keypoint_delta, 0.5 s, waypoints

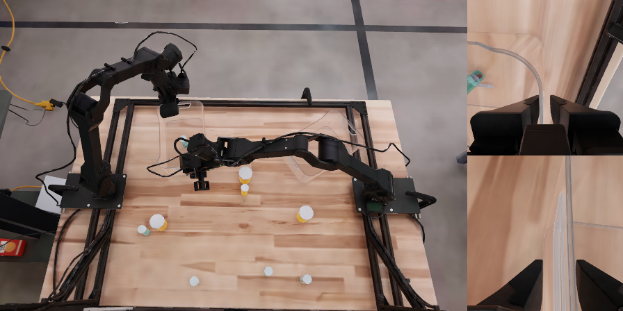R -165 954 372, -71 70 6, -12 -21 97, 18. L -219 953 616, 19 98 -8, -14 11 98, 11. Camera 1034, 0 92 40, 100 0 0

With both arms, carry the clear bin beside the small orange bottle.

R500498500498500505500502495 L499500500502499490499501512
